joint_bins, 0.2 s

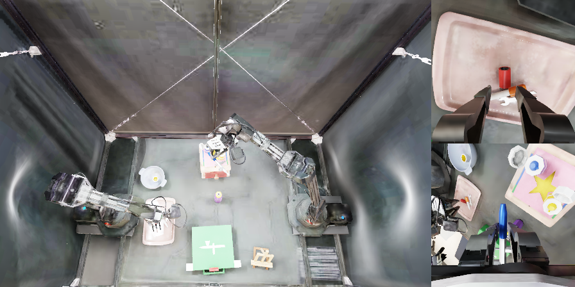R joints -36 29 -39 29 96 -156, 213 3 244, -37 32 -87, 45 -76 -47, 13. L joints -10 -13 53 -1 53 -27, -39 269 53, 1 1 -100, 96 28 1, 28. Camera -204 20 1248, 43 -2 -90, 0 -100 2

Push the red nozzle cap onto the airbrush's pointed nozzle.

128 128 128 128 128 128 0 128 134 132 128 119 128 107
